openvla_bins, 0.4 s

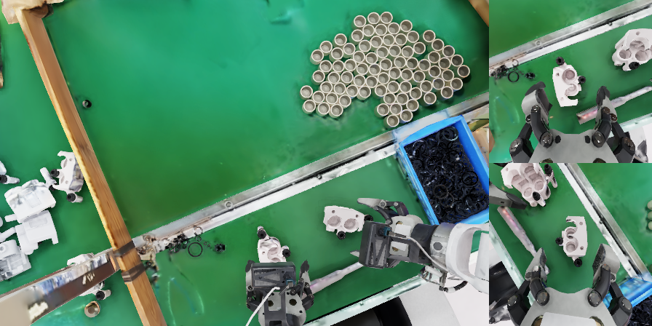R 211 118 752, -69 -9 72, 17 -99 4, 93. L 60 195 751, -3 -61 79, 100 -6 -1, 90. Camera 820, -1 -4 -100

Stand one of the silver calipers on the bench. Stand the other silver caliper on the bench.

146 129 75 128 128 128 198 129 142 72 129 128 128 191
